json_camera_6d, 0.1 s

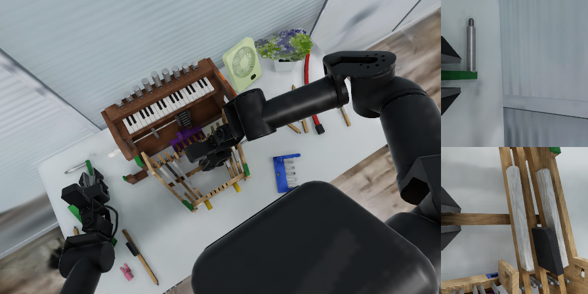R -54 63 827, -42 52 74, -52 -81 27, 14. L -455 97 838, -43 -67 61, 89 -44 15, 29. Camera 848, 0 -31 -95
{"right": {"position": [-0.054, 0.063, 0.827], "rotation": [-0.745, 0.269, -0.611, -0.516, -0.813, 0.271], "gripper": 0.014}, "left": {"position": [-0.455, 0.097, 0.838], "rotation": [-0.170, -0.603, -0.780, 0.887, -0.439, 0.145], "gripper": 0.029}}

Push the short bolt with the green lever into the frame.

{"right": {"position": [-0.054, 0.063, 0.827], "rotation": [-0.744, 0.269, -0.611, -0.516, -0.812, 0.271], "gripper": 0.000}, "left": {"position": [-0.457, 0.093, 0.841], "rotation": [-0.168, -0.597, -0.785, 0.886, -0.440, 0.144], "gripper": 0.029}}
